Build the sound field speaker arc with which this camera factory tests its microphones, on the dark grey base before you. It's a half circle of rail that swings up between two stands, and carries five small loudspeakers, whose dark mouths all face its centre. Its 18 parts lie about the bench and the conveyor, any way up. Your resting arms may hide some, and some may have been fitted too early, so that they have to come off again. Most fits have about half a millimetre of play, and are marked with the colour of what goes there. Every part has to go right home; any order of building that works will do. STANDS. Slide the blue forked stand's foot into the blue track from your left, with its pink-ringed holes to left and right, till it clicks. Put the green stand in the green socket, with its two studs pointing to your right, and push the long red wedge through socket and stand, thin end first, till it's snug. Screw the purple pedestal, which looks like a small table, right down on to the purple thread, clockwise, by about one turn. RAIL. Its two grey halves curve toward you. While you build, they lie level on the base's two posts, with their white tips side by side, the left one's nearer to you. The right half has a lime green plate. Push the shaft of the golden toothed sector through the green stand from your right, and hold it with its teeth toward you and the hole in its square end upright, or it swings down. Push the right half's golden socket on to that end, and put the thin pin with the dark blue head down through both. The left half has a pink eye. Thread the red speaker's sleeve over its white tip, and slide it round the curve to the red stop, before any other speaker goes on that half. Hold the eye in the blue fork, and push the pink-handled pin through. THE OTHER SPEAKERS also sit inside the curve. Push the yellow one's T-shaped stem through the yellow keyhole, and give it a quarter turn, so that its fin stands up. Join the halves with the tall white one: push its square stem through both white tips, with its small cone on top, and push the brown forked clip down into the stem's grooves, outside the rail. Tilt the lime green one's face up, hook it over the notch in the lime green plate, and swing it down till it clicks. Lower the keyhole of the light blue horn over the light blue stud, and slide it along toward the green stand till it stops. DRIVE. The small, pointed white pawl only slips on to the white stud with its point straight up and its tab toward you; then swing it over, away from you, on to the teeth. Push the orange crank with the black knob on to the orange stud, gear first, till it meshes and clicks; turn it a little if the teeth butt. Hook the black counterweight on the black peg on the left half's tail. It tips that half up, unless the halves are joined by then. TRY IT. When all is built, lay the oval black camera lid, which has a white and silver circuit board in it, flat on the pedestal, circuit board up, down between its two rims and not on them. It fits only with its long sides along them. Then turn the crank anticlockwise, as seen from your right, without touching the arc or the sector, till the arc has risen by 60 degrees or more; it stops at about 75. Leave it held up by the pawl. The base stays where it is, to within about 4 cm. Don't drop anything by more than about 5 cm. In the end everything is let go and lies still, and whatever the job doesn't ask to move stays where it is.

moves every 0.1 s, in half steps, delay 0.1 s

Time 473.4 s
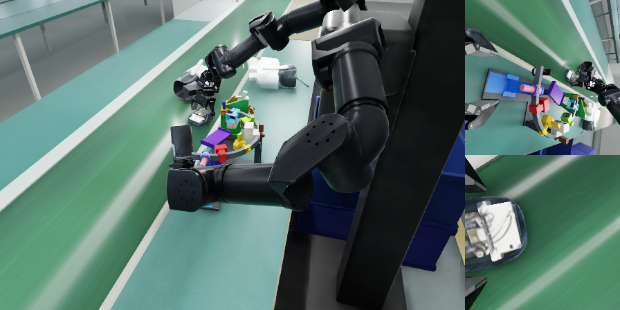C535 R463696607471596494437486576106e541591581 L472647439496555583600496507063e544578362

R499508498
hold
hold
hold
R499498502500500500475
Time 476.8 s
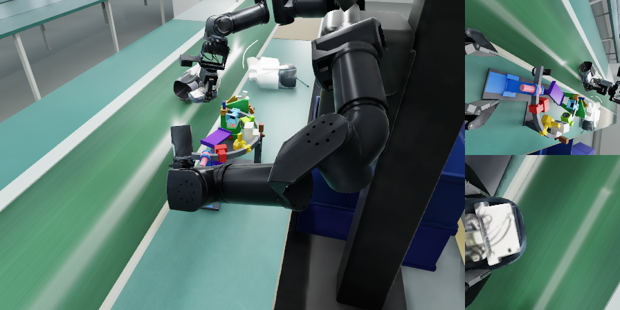C535 R470654578472596505478489597093e550572601 L472647439496555583600496507063e544578362

R513420439496526501490
R513424429496534501490
R515428415495540503490
R523476401496542501490
R527522393494544500490
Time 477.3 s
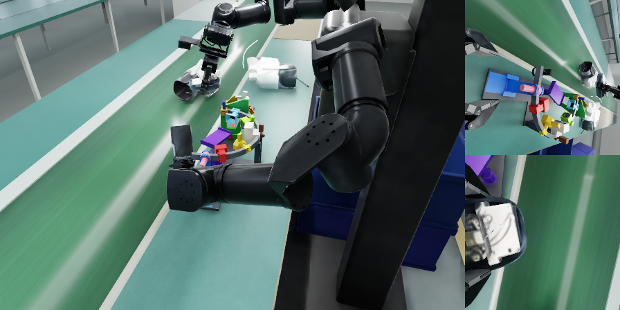C535 R474635560473596510511492599093e551574600 L472647439496555583600496507063e544578362

R536560383492546498490
R539572380491546495490
R540576378491544495490e471556446
R537572382492544498490e456528442
R532558401496536499490
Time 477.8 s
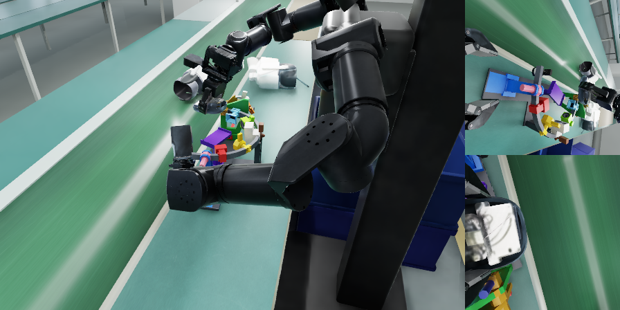C535 R481648534480597515553498585093e547587591 L472647439496555583600496507063e544578362

R523546415498528499490
R516536436498522499490e464506451
R513528452498516499490
R502510478500508500490
R502504492
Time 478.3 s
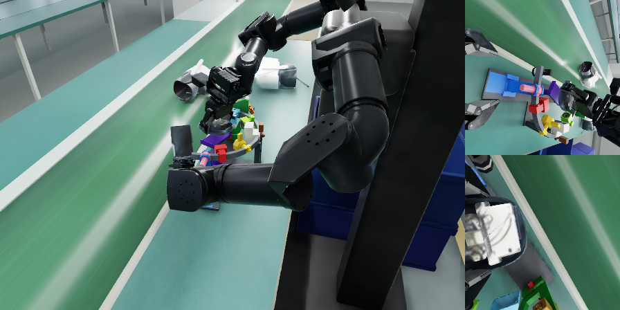C535 R486658517483597517570499571093e539590580 L472647439496555583600496507063e544578362

hold
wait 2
R500506500
R500512500
R501512498
R501512498e484474500
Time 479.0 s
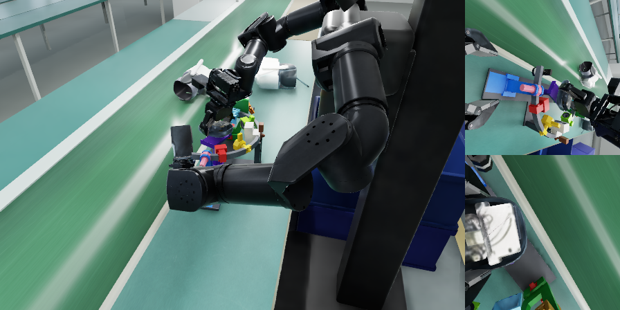C535 R486659517484597518571499570093e538591579 L472647439496555583600496507063e544578362

R501512498e480466499
R493504502
R494506498
R498512499499502502490
R500510500e484472498
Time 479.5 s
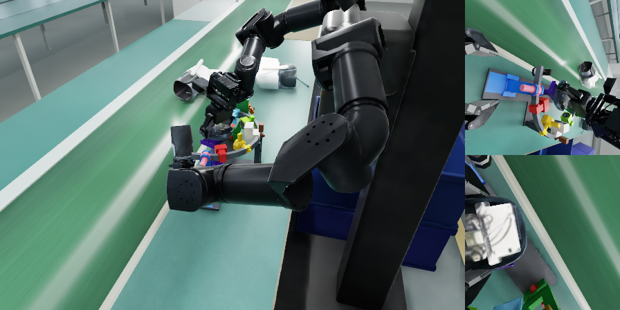C535 R486662517484597518571499570093e536587578 L472647439496555583600496507063e544578362

R502510499e478466496
R500500500500500500490
R500500500500500500490
hold
hold
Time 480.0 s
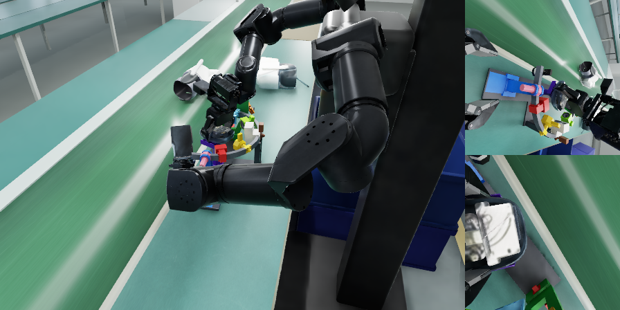C535 R486664517485597517572499570093e534584577 L472647439496555583600496507063e544578362

hold
R498498499500500500514
R498498499500500500514
R498500499500500500512
hold
hold
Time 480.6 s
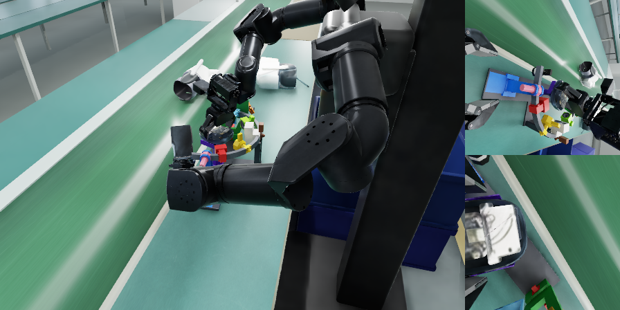C535 R486664517485597517572499569106e534583578 L472647439496555583600496507063e544578362

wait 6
R505476495
R508454492
R517436515487506503500
R527434545475514501500e541452584
R542432580465522501500e583450620
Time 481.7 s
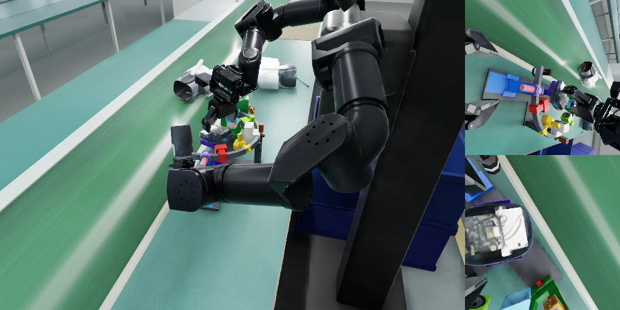C535 R490656517486598511573503568106e537580583 L472647439496555583600496507063e544578362

R544422595462524504500
R550424603458528501500
R553426600456528500500
R554440604454530500500e688474577
R555454609454530500500e698486548
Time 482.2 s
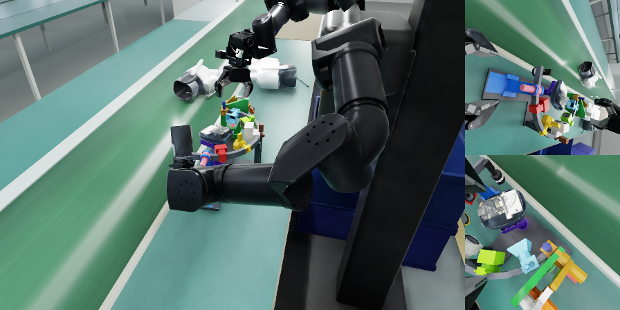C535 R502637537484596476585525546106e567571609 L472647439496555583600496507063e544578362

R561512610455530496500
R565562609458530495500
R575596610448532494500e675608451
R590622639440538494500e689632425
R604640666434546492500e691658395
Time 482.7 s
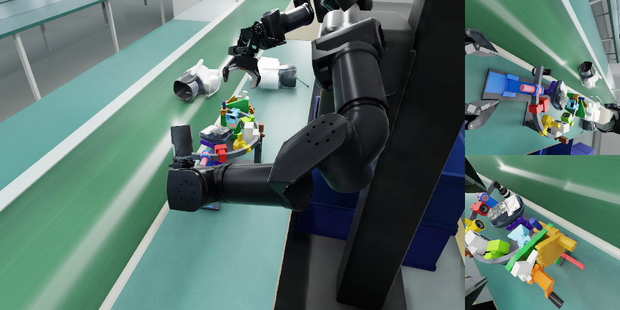C535 R507635549479586453589537527106e596577612 L472647439496555583600496507063e544578362

R620658695430554489500e684684358
R629658702435556486500e660678347
R634654691444556485500e625660341
R619626634461546485500e575612369
R560570554477528492500
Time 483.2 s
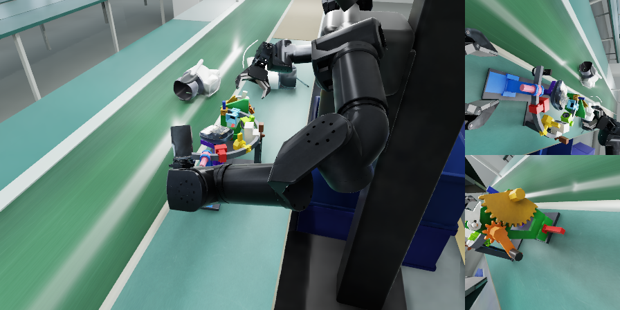C535 R522657576469564430593537493106e614606593 L472647439496555583600496507063e544578362

R504508516493506502500
R496498507
R496496501
hold
hold
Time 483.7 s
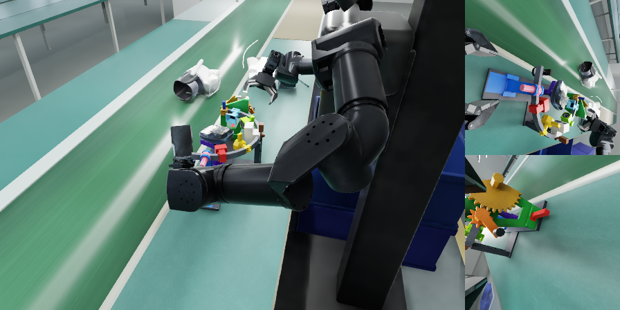C535 R526661580465560428592534484106e616613584 L472647439496555583600496507063e544578362

R496500499501500504460
R497502497502500507460
R497506497502500507460e505488514
R497506497502500507460e505484518
R505510497503498505468
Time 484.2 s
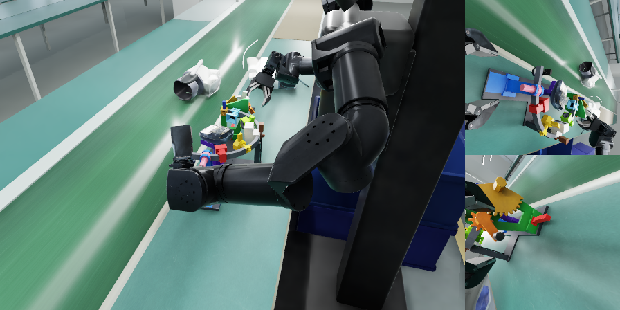C535 R524661579461559429590540483060e616613584 L472647439496555583600496507063e544578362

R504510495503498505480
R502508494502500507493
R498506493502500507500
R498510493502500507500e501496504
R494512490e499498504
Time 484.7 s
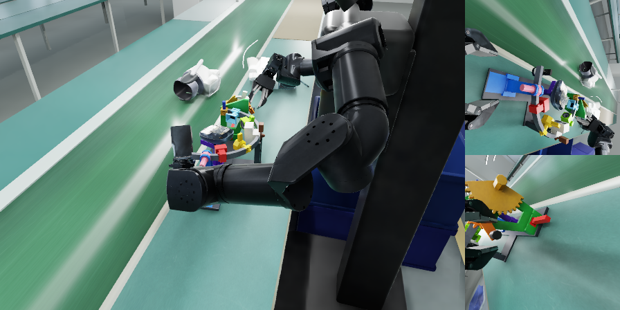C535 R524663578458558430588545485034e617612584 L472647439496555583600496507063e544578362

R495518482
R488520476
R489516480
R492512485
R496506493
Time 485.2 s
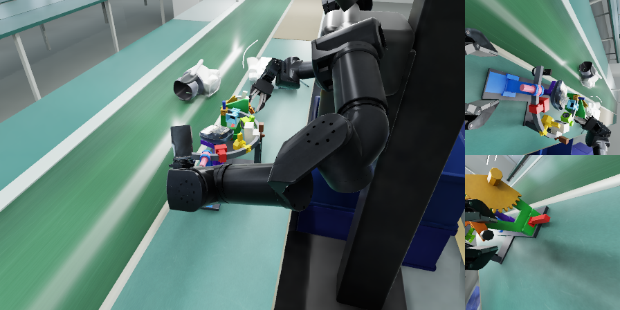C535 R522666575458558431588546486034e616613583 L472647439496555583600496507063e544578362

R499502496
hold
hold
R501502498499500502479
R501502498499500502479
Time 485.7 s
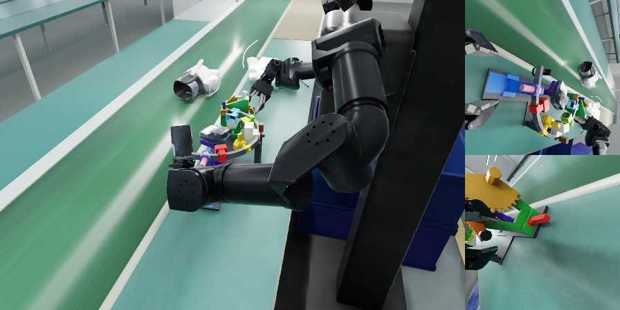C535 R521667574458558431587546485031e615614583 L472647439496555583600496507063e544578362

R500502500500500500485
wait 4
R500500500500500500507
hold
hold
hold
R489504501502500515500
R478508504506500531500
R471508507505500535500
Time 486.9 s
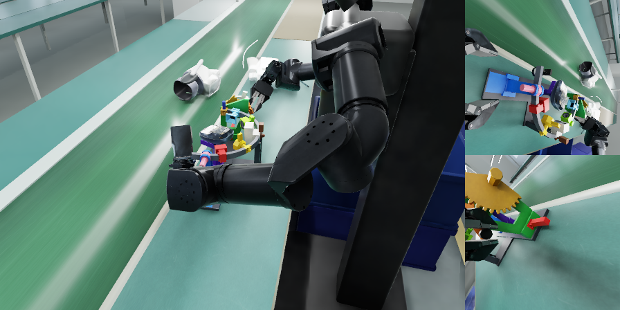C535 R520667574454556431584553487016e614615582 L472647439496555583600496507063e544578362

R467504507505500535500
R464498509505502535500
R465494507504502536500
R465488507504502536500
R464484509504502536500
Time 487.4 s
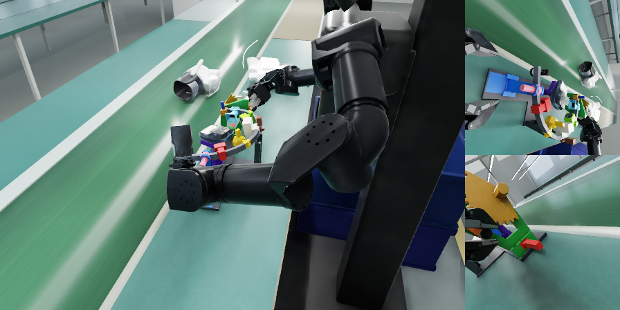C535 R514668575439542433563578492016e604619579 L472647439496555583600496507063e544578362

R465478507504502538500e465504499
R464472509504504538500e475502501
R475466510506502537500
R475460508504502538500
R478454506505502543500
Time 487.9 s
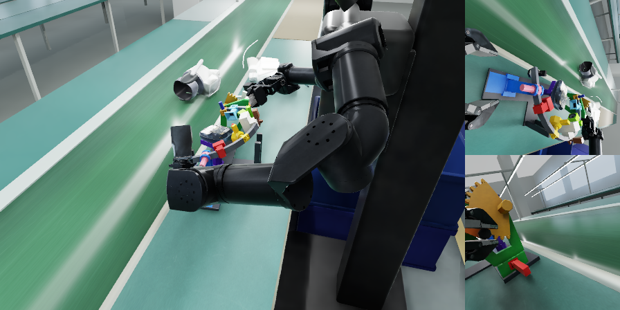C535 R508665576428525435536593496016e598621578 L472647439496555583600496507063e544578362

R484454506507500541500e535484522
R498462501508498538500e545476531
R509476498509498534500
R511474497507498533500
R513472497507498535500
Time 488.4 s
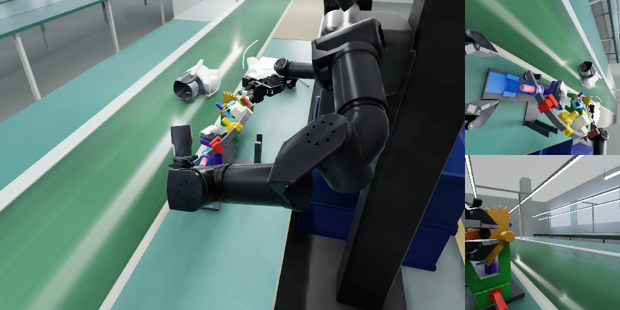C535 R505655576423501436501600501016e604618581 L472647439496555583600496507063e544578362

R518474497507500535500
R520476495507500535500
R522480496507500535500
R524482494505500535500
R520486495503500528500
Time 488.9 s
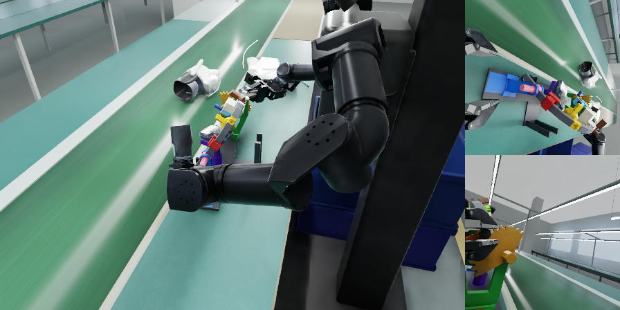C535 R510649576427481435469595507016e610618580 L472647439496555583600496507063e544578362

R516492496502500521500
R514494495503500518500
R516494496503500518500
R516496496501500519500
R515498498501500519500
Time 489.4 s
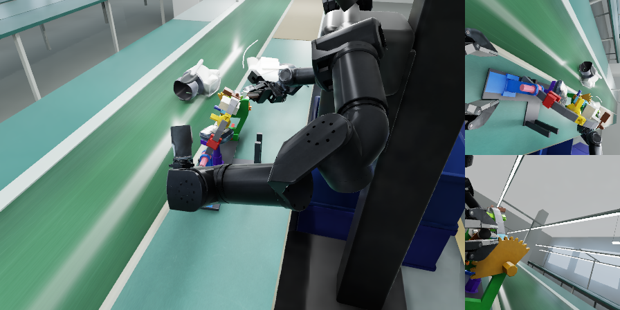C535 R514647575431470434452587510016e612618578 L472647439496555583600496507063e544578362

R509498498501500511500
hold
R502500499
R498500499501500498500
R496500499499500496500
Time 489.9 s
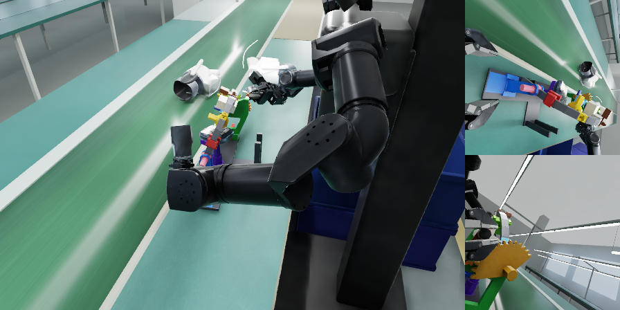C535 R515646575433467433447584511016e612619577 L472647439496555583600496507063e544578362

R494500500498500491500
R493500502498500491500
R495500503
hold
hold
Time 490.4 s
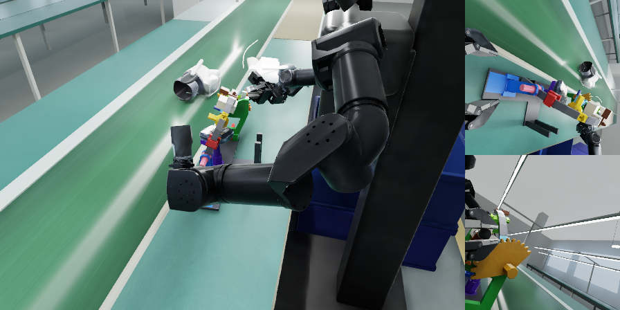C535 R514647575432469434451587509016e611619578 L472647439496555583600496507063e544578362

hold
hold
R499500502500500500518
R499500502500500500518
R500500500500500500513
hold
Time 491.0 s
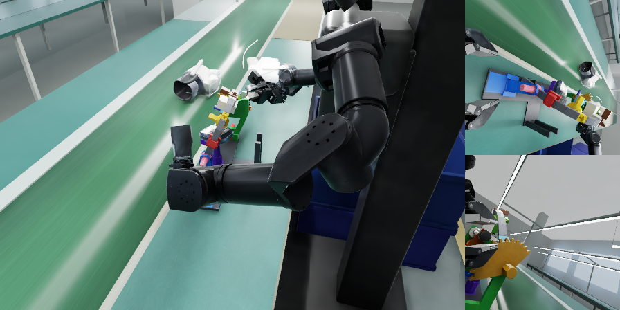C535 R514647575432469434451587509031e611619578 L472647439496555583600496507063e544578362

hold
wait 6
R515506512
R528512526
R535518537
R534518536
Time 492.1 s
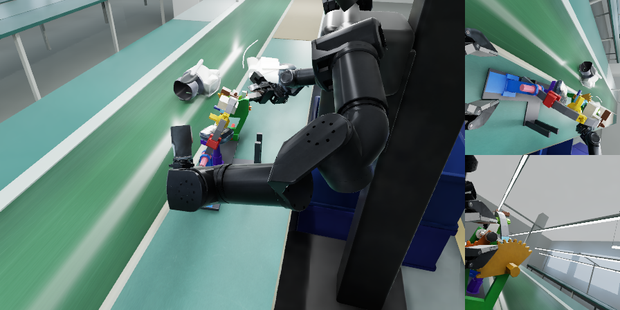C535 R517648578432468433451587509032e612618579 L472647439496555583600496507063e544578362

R534518536
R534518536
R521512522
R506506508
hold
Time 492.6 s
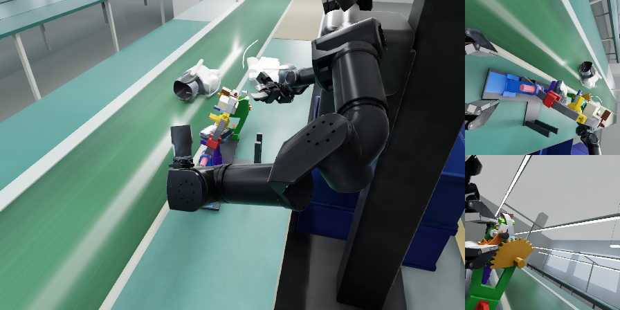C535 R524651585432469434451587509032e612616582 L472647439496555583600496507063e544578362

hold
hold
hold
hold
hold
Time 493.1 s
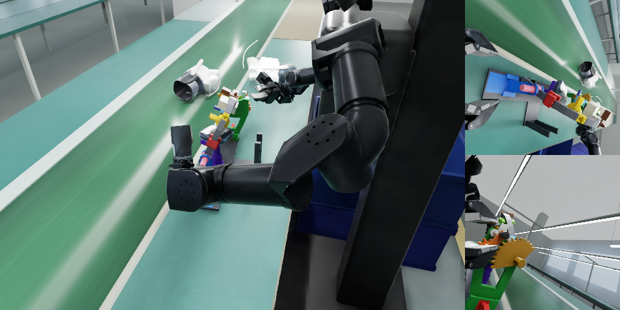C535 R524651585432469434451587509032e612616582 L472647439496555583600496507063e544578362

hold
hold
hold
hold
hold
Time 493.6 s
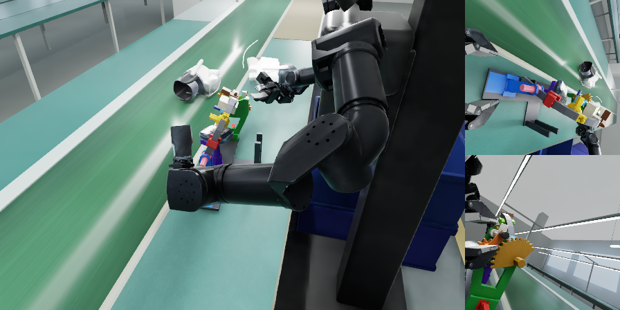C535 R524651585432469434451587509032e612616582 L472647439496555583600496507063e544578362

hold
hold
hold
hold
hold
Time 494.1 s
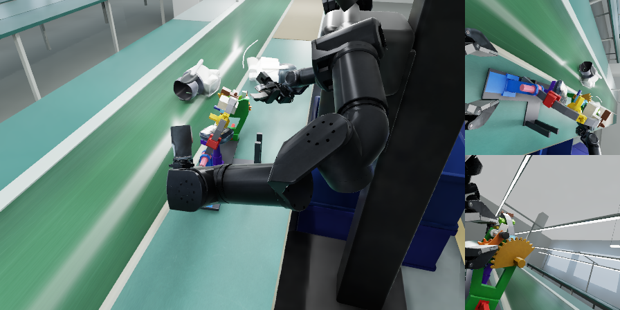C535 R524651585432469434451587509032e612616582 L472647439496555583600496507063e544578362

done
